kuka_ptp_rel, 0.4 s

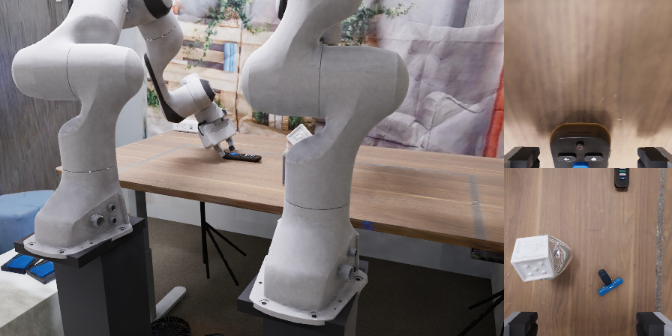R joints 11 10 4 -116 0 125 -32, 565 -103 285, 0 0 -100, 100 4 0, 68. L joints 21 49 -18 -98 -26 140 -17, 653 254 30, 3 -50 -87, 100 4 1, 64. Camera -679 -429 417, 88 39 -29, 40 -92 0

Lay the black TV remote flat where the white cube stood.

R: GRIP(68.8)
L: PTP_REL {A1 2.79, A2 -5.21, A3 0.02, A4 -0.32, A5 0.90, A6 -5.57, A7 -0.51}
L: GRIP(69.1)
